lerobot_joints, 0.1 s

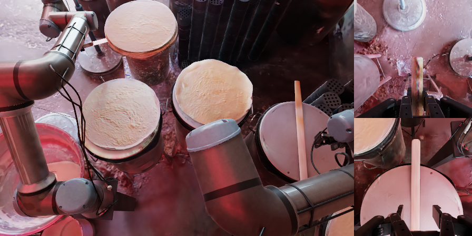R joints 19 -111 122 -100 -92 -66, 224 -578 982, -4 0 -100, 8 100 0, 56. L joints 96 -45 65 -110 -92 76, 751 515 822, 0 -4 -100, 93 36 -1, 20. Camera -31 -34 1775, 39 1 -92, 6 -100 1
{"right_j1.pos": 19.2, "right_j2.pos": -110.6, "right_j3.pos": 121.6, "right_j4.pos": -100.2, "right_j5.pos": -92.4, "right_j6.pos": -65.7, "right_grip.pos": 64, "left_j1.pos": 96.3, "left_j2.pos": -44.6, "left_j3.pos": 64.7, "left_j4.pos": -110.1, "left_j5.pos": -92.5, "left_j6.pos": 75.7, "left_grip.pos": 23}

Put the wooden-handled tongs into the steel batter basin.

{"right_j1.pos": 19.2, "right_j2.pos": -110.6, "right_j3.pos": 121.6, "right_j4.pos": -100.2, "right_j5.pos": -92.4, "right_j6.pos": -65.7, "right_grip.pos": 64, "left_j1.pos": 98.1, "left_j2.pos": -45.4, "left_j3.pos": 65.8, "left_j4.pos": -110.6, "left_j5.pos": -92.4, "left_j6.pos": 77.5, "left_grip.pos": 0}
